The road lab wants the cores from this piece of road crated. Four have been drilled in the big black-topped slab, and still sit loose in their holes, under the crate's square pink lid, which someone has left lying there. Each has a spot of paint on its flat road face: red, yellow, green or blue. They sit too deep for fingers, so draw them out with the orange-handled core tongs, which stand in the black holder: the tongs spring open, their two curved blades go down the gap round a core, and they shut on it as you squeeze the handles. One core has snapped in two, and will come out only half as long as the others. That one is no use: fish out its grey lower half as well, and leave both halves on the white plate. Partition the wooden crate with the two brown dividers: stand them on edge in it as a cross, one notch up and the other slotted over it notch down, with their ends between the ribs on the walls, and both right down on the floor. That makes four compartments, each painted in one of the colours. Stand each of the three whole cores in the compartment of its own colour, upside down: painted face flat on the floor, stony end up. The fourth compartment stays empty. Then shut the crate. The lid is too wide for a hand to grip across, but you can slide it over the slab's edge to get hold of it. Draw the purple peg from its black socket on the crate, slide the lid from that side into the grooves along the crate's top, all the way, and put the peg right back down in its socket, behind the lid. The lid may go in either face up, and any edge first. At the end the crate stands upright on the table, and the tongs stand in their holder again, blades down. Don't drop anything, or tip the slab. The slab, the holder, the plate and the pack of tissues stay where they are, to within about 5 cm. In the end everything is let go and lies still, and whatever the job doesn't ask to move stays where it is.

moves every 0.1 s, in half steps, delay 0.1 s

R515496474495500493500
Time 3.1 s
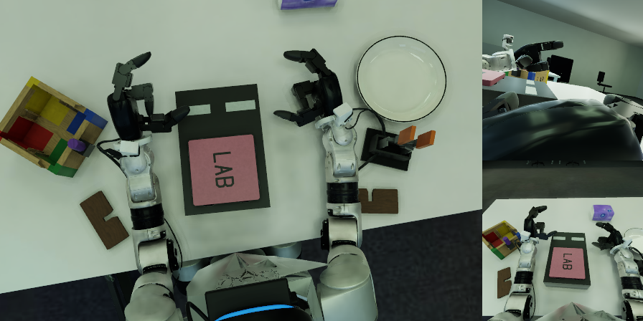C584 R518676303405471510516479596096e547684230 L466657297587470539451444567095e457682222

R527494448492500488500
R535484429491500484500
R520480455495500493500
R522480455495500491495
R530488444492502488495
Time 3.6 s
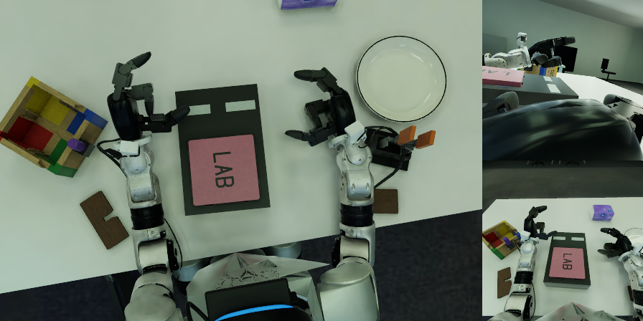C584 R523675293403480511514483598096e553684222 L466657297587470539451444567095e457682222

R539488428489502484500
R524486453493500491500
R524486453494500489500
R530494442490500486500
R539494428487500481500
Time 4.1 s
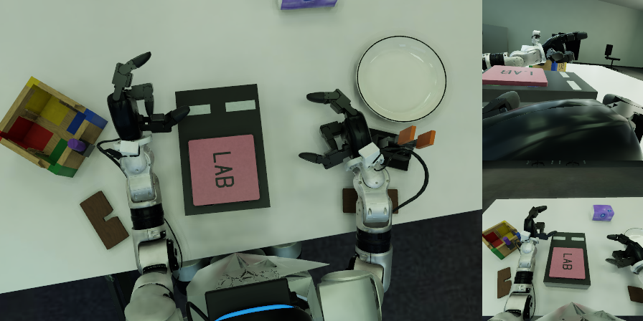C584 R529674281401491512513488598094e559683212 L466657297587470539451444567095e457682222

R527492452492500488500
R527492452492500486493
R533498441491500482493
R541500428488500476495
R528496454495502485500
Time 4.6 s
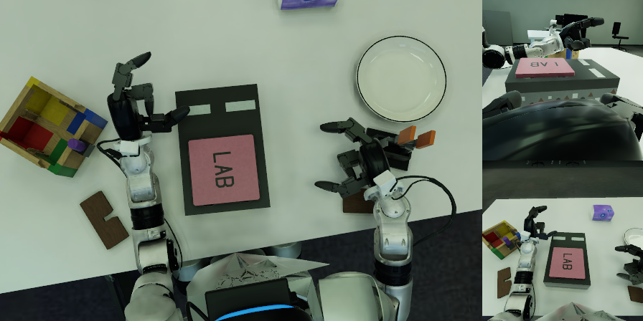C584 R535674267401505511511495599089e564677200 L466657297587470539451444567095e457682222

R528496454495502483500
R534502443492500478500
R541504430488498474500e507442426
R540502432491498470493e501438427
R541502430493496470493
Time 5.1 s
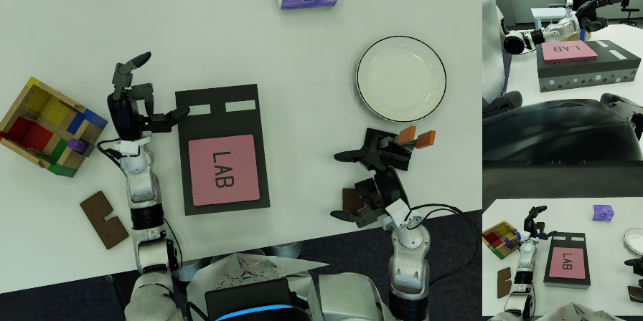C584 R542674253403521508509501600088e565669186 L466657297587470539451444567095e457682222

R537502439495498473495
R543508440494498466494
R547514437493496460495
R541514450494498466500
R544518455494498464495
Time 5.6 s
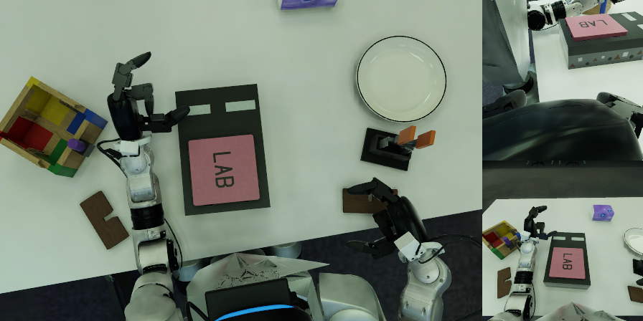C584 R549676238409542502504504600080e560659174 L466657297587470539451444567095e457682222

R549524450493496460495e475462469
R557530453494496454500e478466474
R557530463496496453500
R559530488498498451500
R562532503498502451500
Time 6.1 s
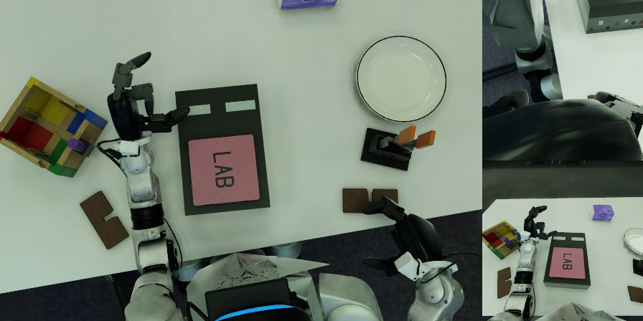C584 R557681232426567497500503600076e557656170 L466657297587470539451444567095e457682222

R564530527500504453500
R560528539501506458500
R551522533500508467500
R544518526496510475500
R539512523495508481500
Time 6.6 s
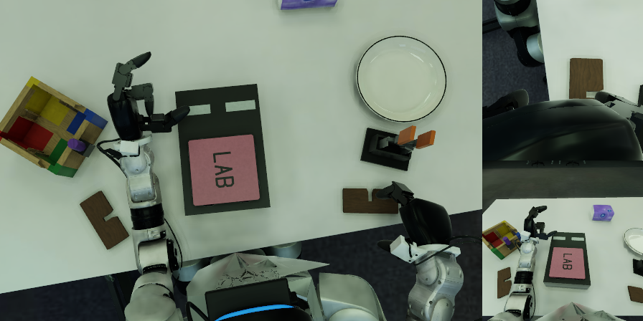C584 R566686241446584499499500600076e562659175 L466657297587470539451444567095e457682222

R535510522497508483500
R532508516496510487500
R530508511496510487500
R529506509498508489500
R527504507498508489500
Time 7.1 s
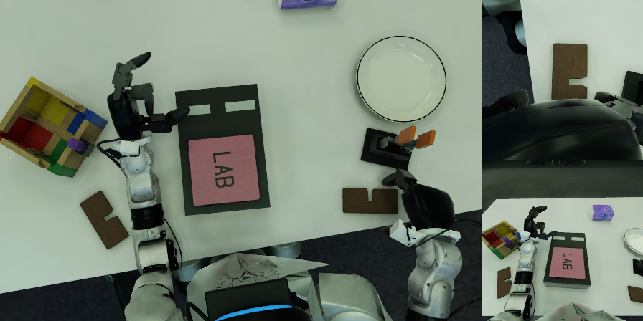C584 R569688246452588500500500600076e566661180 L466657297587470539451444567095e457682222

R525504506498508489500
R525504508498506489500
R525504506497506491500
R522504500497506493500
R521502496497508493500
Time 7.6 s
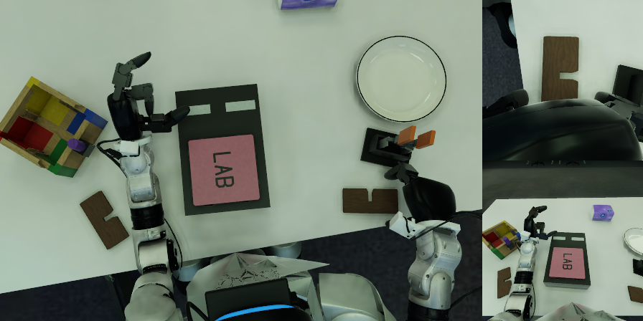C584 R570688249455589500499500600076e568661182 L466657297587470539451444567095e457682222

R519500495497508493500
R517500495499506496500
R515500495499504496500
R515500495499504496500
R515498495499506496500
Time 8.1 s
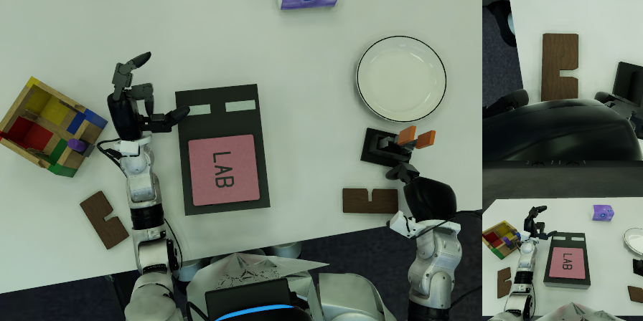C584 R571689248456590500501500600076e568661182 L466657297587470539451444567095e457682222

R511498498
R506500499
hold
hold
hold
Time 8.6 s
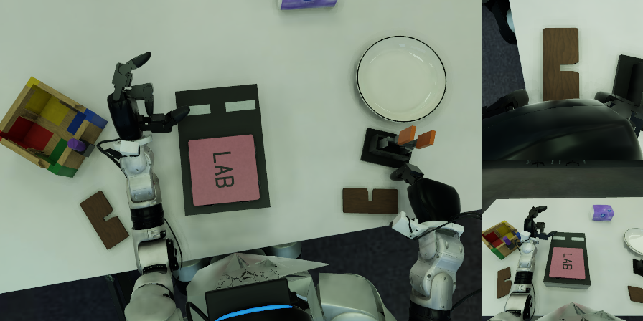C584 R573688248458591501503500600076e568661182 L466657297587470539451444567095e457682222

hold
R500508500
R500516498
R498514498
R498514500
R498516500
R498516500
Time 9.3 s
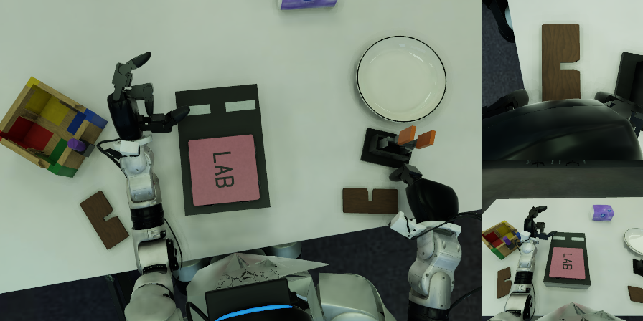C584 R573691248458591501503501600076e568661182 L466657297587470539451444567095e457682222

R496518499
R496518499
R498516500
R498510500500498502475
R498508500500500502475
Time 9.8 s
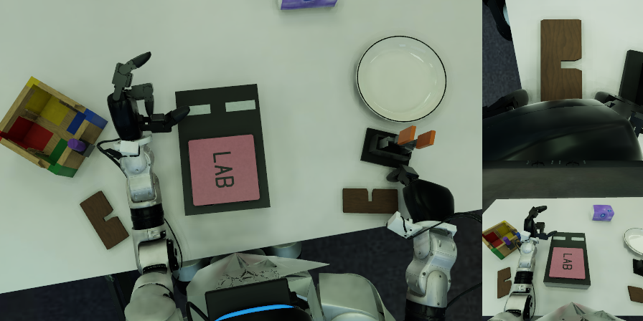C584 R573693248459591500502500600074e567662182 L466657297587470539451444567095e457682222

R498508500500500502479
R498508500500500502482
R498508500499502504484
R498508500499502504486
R498506500499502504486
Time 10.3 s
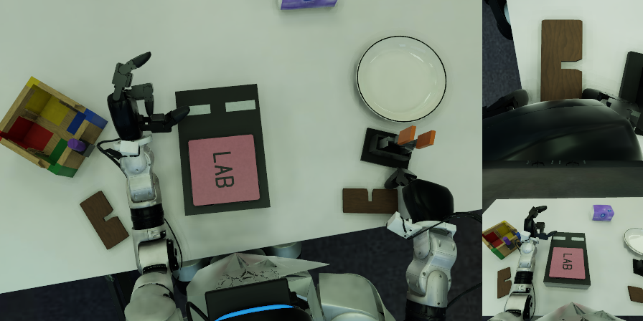C584 R573693248459591500501501600066e567662182 L466657297587470539451444567095e457682222

R498508500499502504487
R498506502
R498506500
R498508500
R498506500
R498506500
R498506500
R498508500
R498508500
R498506500
R498506500
R498508500
R498506500
R498506500
R498508500
R498508500
R498506500
R498506500
R498508500
R498506500499502504506
R498504500
R496502497501504504509
R496500497
R498500498499504504490
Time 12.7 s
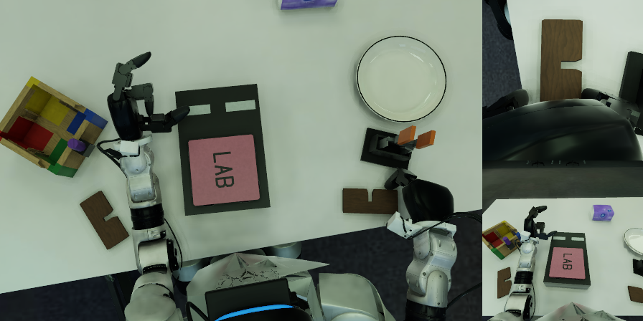C584 R573693248459591500502501600065e567662182 L466657297587470539451444567095e457682222

hold
R496502499502502502488
R496502501502500502492
R495500503502500502495
R493502503
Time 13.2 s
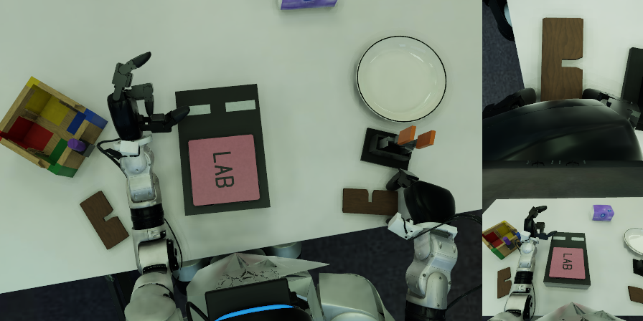C584 R573693247459591500504501600055e567662181 L466657297587470539451444567095e457682222

R495502503
R495500503
R494502501
R494502501502500502488
R493500503502500502488
R495500503502500502490
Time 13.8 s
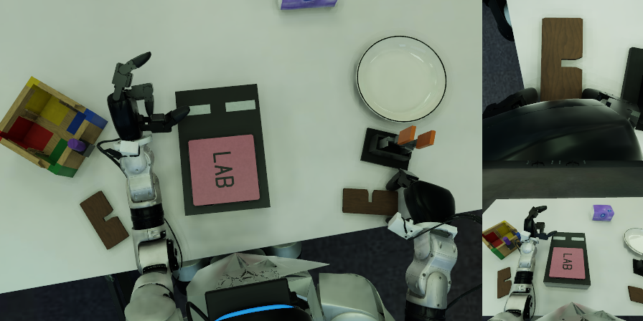C584 R573693247459591501504501600052e567662181 L466657297587470539451444567095e457682222

R496502501500498502493
R496502499500498502493
R496502499500498502493
hold
hold
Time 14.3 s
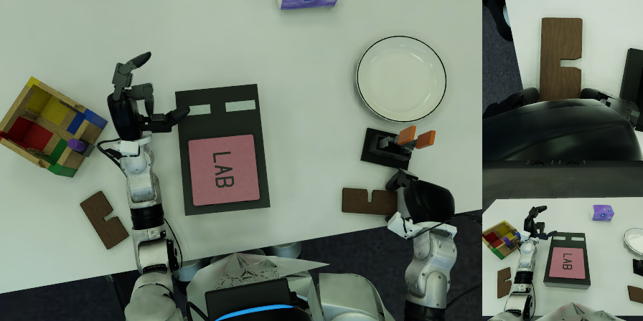C584 R573693248459591501504501600050e567662181 L466657297587470539451444567095e455681223

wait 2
R485482504503496505490 L479476515485500504492
R473462505507494507490 L458452531470500507492
R451452514514490513490 L447438535462500510487
R440454518519488518490 L448444530458500507489
R453470514514490515490 L462468518469500503493
R451474516514488515490 L468474511471500503489
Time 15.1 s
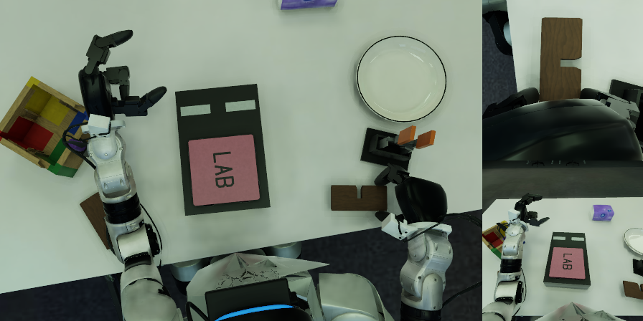C584 R564686250451587505497492600050e566663182 L458647302589485543455456577084e448674229

R442474520515486517490 L466470506469500505490
R442478520515486517490 L466466506473498505493
R439478522517484517490 L469470501471498503489
R435478525519482520490 L470472499467500504490
R443480523515484517490 L472478499471498505493
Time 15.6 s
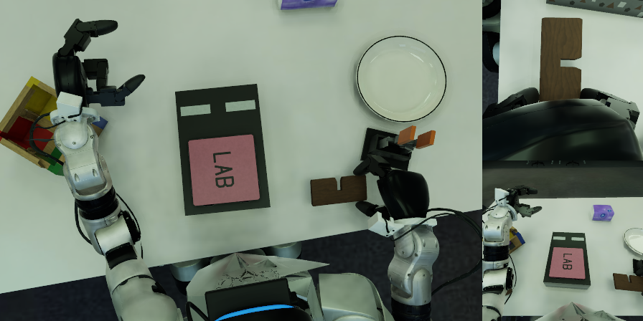C584 R551681256440579511487477596050e566667186 L452638304590500544458471586069e441663234

R443482525513482517490 L476482496469498505489
R436478529517478519490 L477480492466500506490
R445482525513480517490 L477480492473498505493
R447482525514480515490 L482486489471498505489
R442480530516478515490 L484486485466498506490
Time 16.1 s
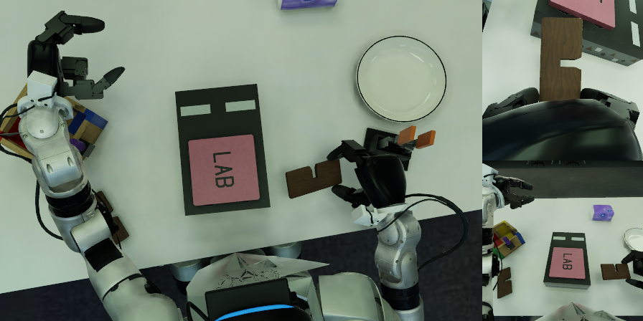C584 R539676262429570511478463590050e566673194 L449634302590515541461488591057e436649236

R450484528514482513490e494526546 L482486487472498507493
R450484530514480511490e493524550 L486492485470498507490
R447480535516478511490 L489490484468498509492
R454484531515480507490 L486488485474496508494
R454484533517482507490 L488496486472494507500
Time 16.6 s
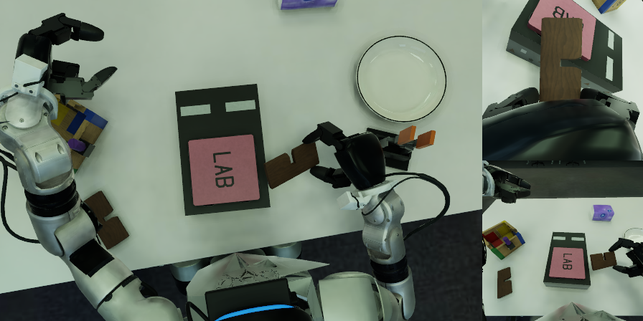C584 R528670270421561509469448580050e565677206 L449630299589531534463504593045e435637237

R448478540519480505490 L491496482470494509500
R451476538520480503490 L491492484474494508500
R451476536520482501490 L491498484474494508500
R448472540522484500490 L495498485472494509500
R451470538522484500490 L495496485476494510500
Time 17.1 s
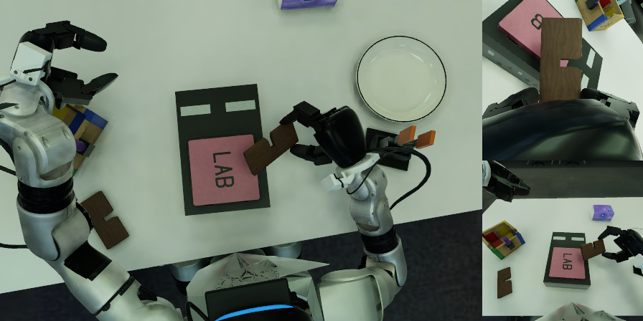C584 R517664279418557508461435565050e563679220 L450628295586544525464519591045e437627237

R451470538523486498490 L498500487474492510500
R446464539525488496490 L504502489474494510500
R447462537527490495490 L504498490476492510500
R447462535528492493490 L506502491474494510500
R447458535528494491490 L510502492474494512500
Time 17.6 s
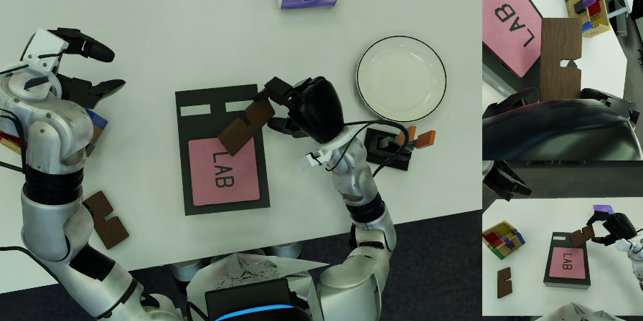C584 R507657287418557510455426550050e559677233 L453629292582555516462532586045e441620238

R447456533528494491490 L509502493476494512500
R446452529526498490490 L511504496478492512500
R445450527528500489490 L513504498476492510500
R447448527528502489490 L513502498478492510500
R449448526528504489490 L498498500489492506500
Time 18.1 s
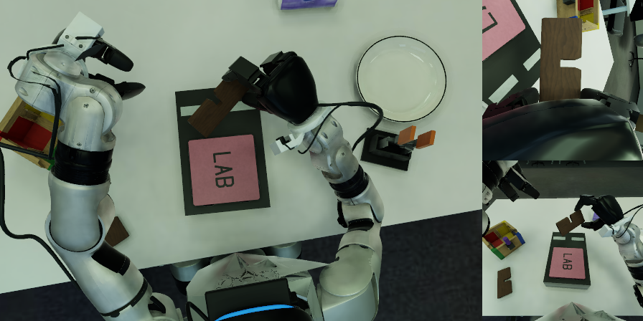C584 R494646294423560521447421531050e551671246 L460631291576566501459547578045e451616241

R447444523526504488490 L488494500497492504500
R450444520526504488490 L488490500502492500500
R465462514518504491490 L490490500502492500500
R472468511516504493490 L494490501504494499500
R474464508515504495490 L494490501504494499500
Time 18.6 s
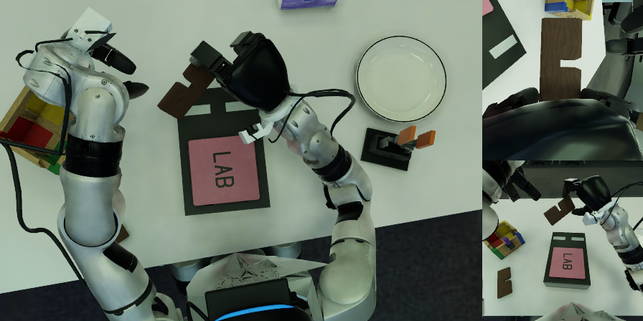C584 R485638298428562532441422520050e544664253 L459631290574567500456548576045e454615242

R472460507517504497490 L494492501e503488492
R477466506515504496490 L496494501e503486492
R481468505513504498490
R485470504511502498490 L498504500
R486472502511502498490
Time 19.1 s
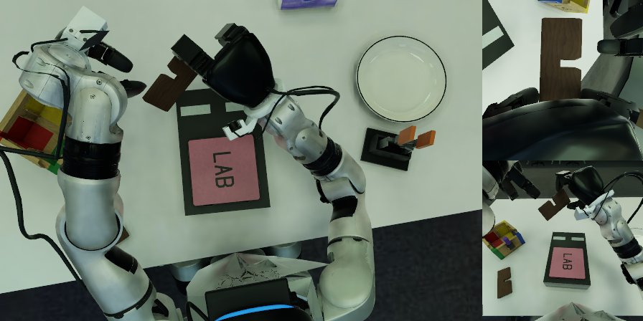C584 R480634299431562538439422515050e541661256 L459630291575566503455547576045e454614241

R486472502511502498490
R486470502510502500490
R487470502510502500490
R492476501508500501490
R494480499
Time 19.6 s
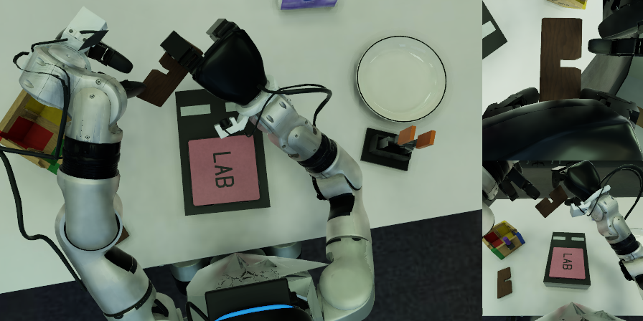C584 R478632300433562541437423513050e539659257 L459631291575566503455548575045e454614241

R496480497
R496480497
R496480497
R496480497
R498486498
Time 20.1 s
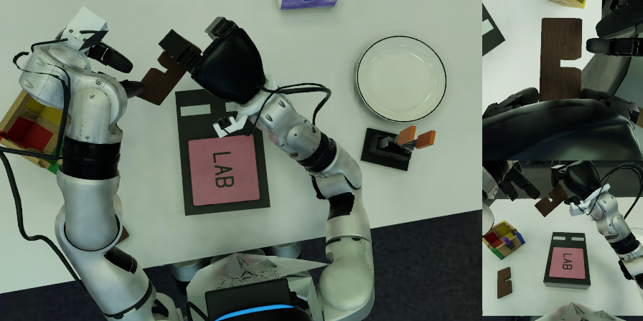C584 R477630300432561541438423511050e539658257 L459630291575566503455547576045e454614241

R498492498
R500494500
R500496500
hold
hold
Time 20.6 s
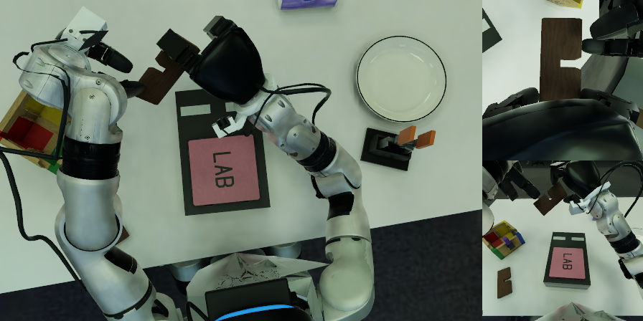C584 R477629300432560542438422511050e538658258 L459630291575566503455547576045e454614241

hold
L506508499
L510514500502498502500
L514514498
L514514498
L513516498
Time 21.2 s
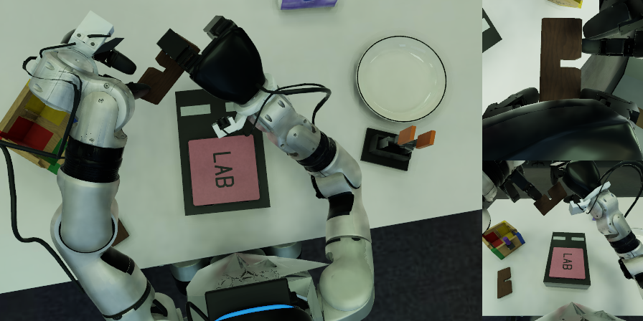C584 R477629300432560542438422511050e538658258 L461632290573568504453546576045e453614241

L513516498500498500500
L513516498
L513514498
L508508499500500498460
L504504501500500498460
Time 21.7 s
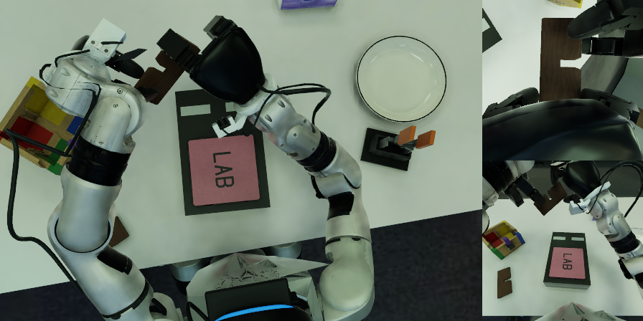C584 R477629300432560542438422511050e538658258 L463635290573568505452545575032e451615241

L502502500500500498471
L500502500500500498488
hold
hold
hold
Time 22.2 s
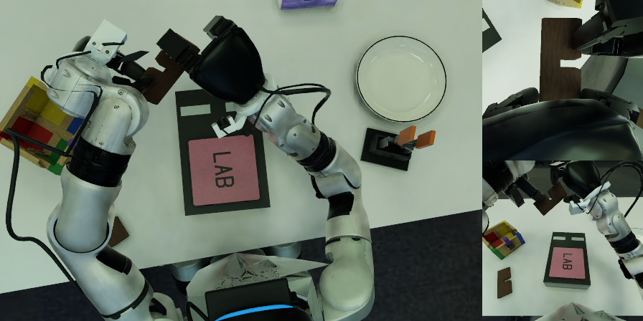C584 R477629300432560542438422511050e538658258 L463635290573568506452545575008e451615241

hold
hold
hold
hold
R500500500500500500514
R500500500500500500514
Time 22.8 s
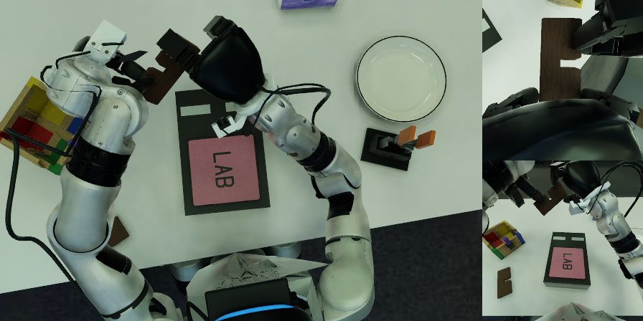C584 R477629300432560542438422511050e538658258 L463635290574568506452545575008e451615241

R500500500500500500510
R500500500500500500507
R500500500500500500506
R500500500500500500505
R500500500500500500505
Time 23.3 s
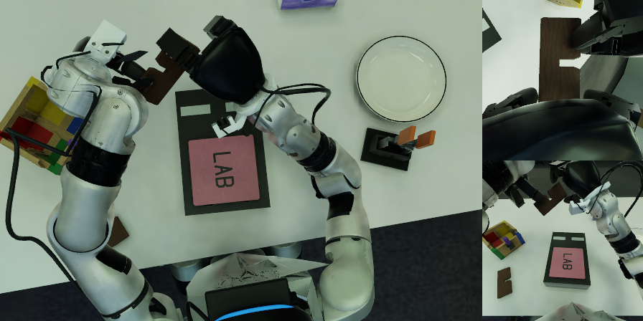C584 R477629300432560542438422511055e539657258 L463635290574567506452546575008e451615241

R514488492500500500505
R527478482
R537470476
R537470474
R525482482 L473508505501498506496
R512496492 L444516508502494511496
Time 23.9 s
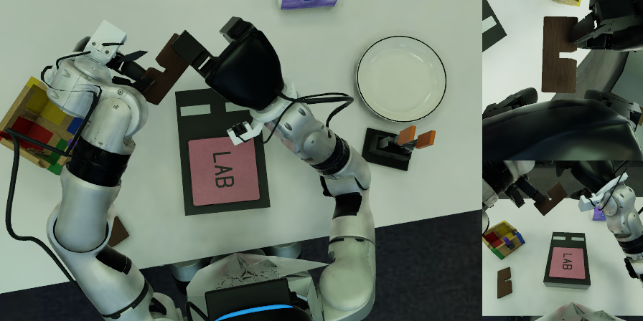C584 R484623296432559544438422509055e542656258 L462635290573568505452546575008e450616240

R502504498 L425520513504492515496
R500506502 L421520511505492515496
R500506502 L422520507505492515496
R500506502 L422520503505490515496
R500506500 L425520499505490517496
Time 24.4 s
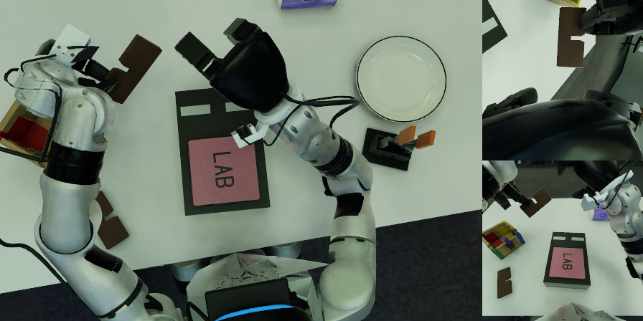C584 R484623295432559543438422510055e543656258 L446640292566574511444539573008e445619239

R500504500 L424522495505488519496
R500504500 L426522493505488519496
L429522488504488521496
L428522483506488521496
L430522482506488521496
